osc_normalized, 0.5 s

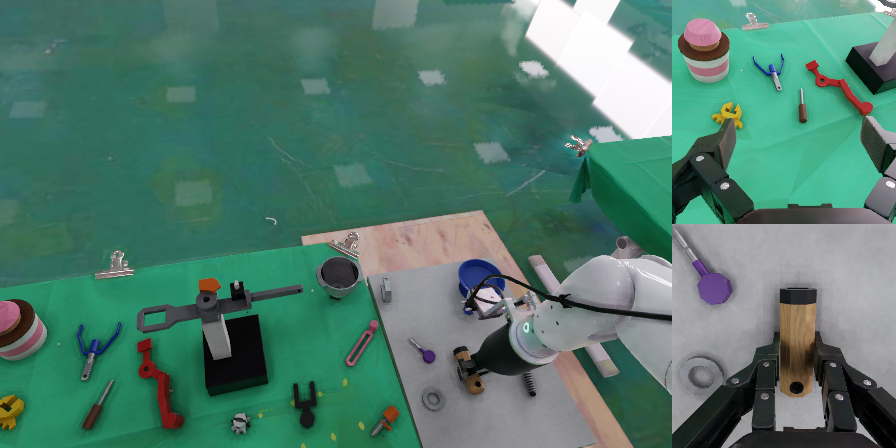R 449 -411 13, 19 0 -98, 0 -100 0, 26. L 384 357 198, 77 -41 -49, -37 -91 18, 96. Camera 220 -48 763, 63 -19 -75, -20 -98 7

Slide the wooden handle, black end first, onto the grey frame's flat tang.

[-0.002, 0.005, 0.244, 0.002, 0.005, 0.002, 0.74, 0.000, 0.000, 0.000, 0.000, 0.000, 0.000, -1.00]
